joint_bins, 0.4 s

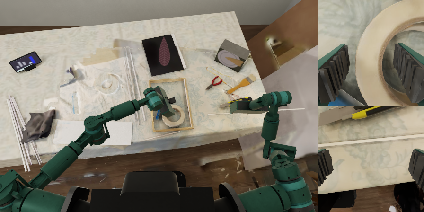R joints -77 62 116 -120 30 129 9, 432 -459 83, 22 0 -97, -4 -100 -1, 80. L joints 16 110 -9 -28 -74 58 8, 484 -95 30, 15 -38 -91, -94 -34 -1, 47. Camera 2 -15 1155, 40 -1 -92, -1 -100 1

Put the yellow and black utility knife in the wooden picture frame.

128 128 128 128 128 128 128 255 124 125 128 119 129 133 122 149
